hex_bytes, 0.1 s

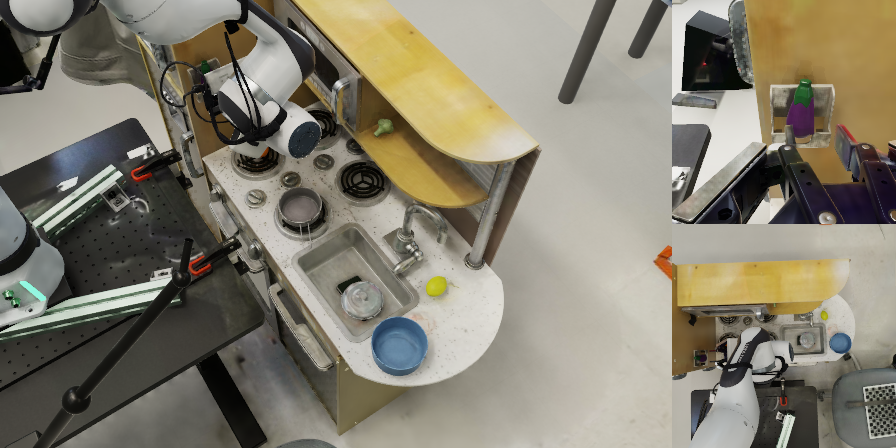R -233 1009 984, -52 39 76, 83 1 56, 38. Camera 1363, 0 84 54, 100 0 0

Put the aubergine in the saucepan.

7FD8077FC80A80480391F
